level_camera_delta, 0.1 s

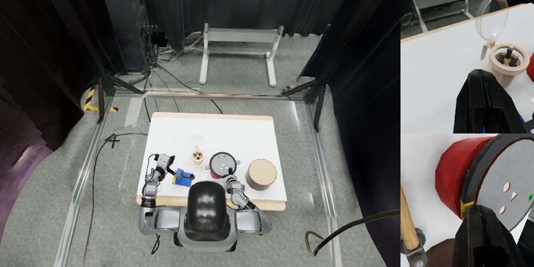R 128 1098 381, -16 81 56, -14 -58 80, 0. L -138 1029 456, 49 34 80, 85 0 -53, 0. Camera 1224, 0 87 50, 100 0 0

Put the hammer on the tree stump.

R502499493501500500500 L500500500
